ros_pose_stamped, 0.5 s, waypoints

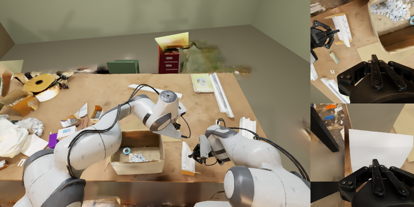R 354 -279 144, 15 65 -75, 98 -21 2, 1. L 430 -139 352, 19 -7 -98, 38 93 0, 0. Camera -90 -39 1121, 69 -3 -72, -7 -100 -2
right_pose: {position: {x: 0.3540, y: -0.2794, z: 0.1439}, orientation: {x: -0.725, y: -0.590, z: -0.282, w: 0.219}}
right_gripper: {position: 0.0006}
left_pose: {position: {x: 0.4300, y: -0.1392, z: 0.3515}, orientation: {x: 0.191, y: 0.976, z: -0.018, w: 0.103}}
left_gripper: {position: 0.0004}

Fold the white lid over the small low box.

right_pose: {position: {x: 0.3619, y: -0.2589, z: 0.0977}, orientation: {x: -0.722, y: -0.592, z: -0.277, w: 0.226}}
right_gripper: {position: 0.0001}
left_pose: {position: {x: 0.5235, y: 0.0139, z: 0.3457}, orientation: {x: 0.413, y: 0.908, z: -0.014, w: 0.062}}
left_gripper: {position: 0.0000}
